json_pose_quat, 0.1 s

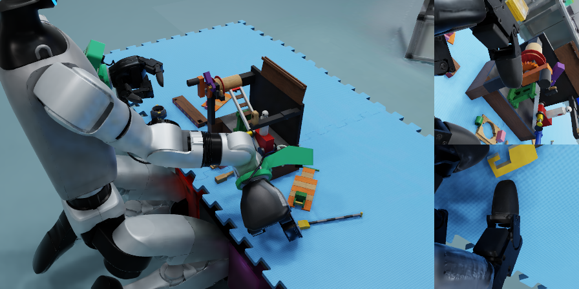R 321 -281 13, 43 -6 -90, -15 -99 0, 25, tips 6 69 125, 3 103 118, -42 46 51. L 214 108 154, 10 -98 -18, -92 -2 -40, 51, tips -8 -57 130, -9 -116 125, -46 -48 60. Camera -94 -681 655, 41 67 -62, 85 -53 0
{"right": {"position": [0.321, -0.281, 0.013], "rotation": [0.015, 0.972, -0.071, 0.224], "gripper": 0.025, "thumb": [0.006, 0.069, 0.125], "index": [0.003, 0.103, 0.118], "middle": [-0.042, 0.046, 0.051]}, "left": {"position": [0.214, 0.108, 0.154], "rotation": [0.320, 0.450, -0.624, 0.553], "gripper": 0.051, "thumb": [-0.008, -0.057, 0.130], "index": [-0.009, -0.116, 0.125], "middle": [-0.046, -0.048, 0.060]}}

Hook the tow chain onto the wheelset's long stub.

{"right": {"position": [0.325, -0.281, 0.009], "rotation": [0.016, 0.971, -0.071, 0.228], "gripper": 0.023}, "left": {"position": [0.214, 0.107, 0.154], "rotation": [0.320, 0.451, -0.623, 0.553], "gripper": 0.057}}
